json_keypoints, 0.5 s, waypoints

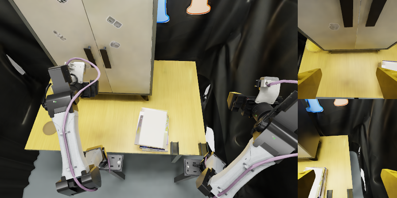R 189 -306 623, 85 -2 -53, -2 -100 1, 94. L 265 318 520, 73 5 -68, 4 -100 -3, 81. Camera -130 30 1160, 47 1 -88, 6 -100 2
{"right": {"points": [87.1, -303.5, 686.8, 189.8, -249.1, 622.2, 187.5, -363.5, 623.6]}, "left": {"points": [177.8, 311.7, 602.0, 266.9, 267.1, 518.3, 263.2, 367.9, 521.5]}}

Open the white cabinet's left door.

{"left": {"points": [231.0, 315.2, 584.7, 349.1, 281.9, 549.8, 342.4, 368.3, 552.3]}}
